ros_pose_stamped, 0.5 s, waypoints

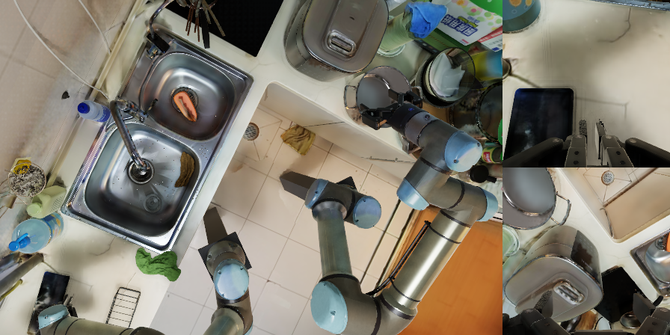R 374 -315 634, 50 -2 -87, -3 100 -4, 87. L 133 817 247, 31 -26 -91, -66 -75 -1, 12. Camera 475 197 1552, -14 -13 -98, -40 -90 17
right_pose: {position: {x: 0.3742, y: -0.3152, z: 0.6345}, orientation: {x: -0.018, y: 0.966, z: -0.015, w: 0.256}}
right_gripper: {position: 0.0874}
left_pose: {position: {x: 0.1330, y: 0.8170, z: 0.2474}, orientation: {x: 0.916, y: -0.344, z: 0.194, w: 0.070}}
left_gripper: {position: 0.0118}

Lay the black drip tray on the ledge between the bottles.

left_pose: {position: {x: 0.0903, y: 0.8855, z: 0.2379}, orientation: {x: 0.926, y: -0.347, z: 0.139, w: 0.053}}
left_gripper: {position: 0.0264}
